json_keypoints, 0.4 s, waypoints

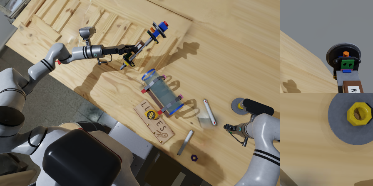R 391 -423 16, 1 -13 -99, 12 -98 13, 18. L 451 150 193, 60 -80 -3, -53 -43 73, 30. Camera 228 -95 763, 11 19 -97, 54 -84 -10
{"right": {"points": [389.4, -407.7, 134.8, 388.5, -404.7, 13.3, 393.1, -441.8, 18.2]}, "left": {"points": [379.0, 245.9, 197.4, 437.3, 139.0, 211.4, 463.8, 160.3, 175.0]}}

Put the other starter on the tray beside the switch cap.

{"right": {"points": [389.4, -406.5, 146.0, 389.2, -412.1, 25.7, 391.9, -431.7, 28.2]}, "left": {"points": [379.6, 246.2, 197.6, 445.3, 145.4, 200.4, 455.9, 153.9, 185.7]}}
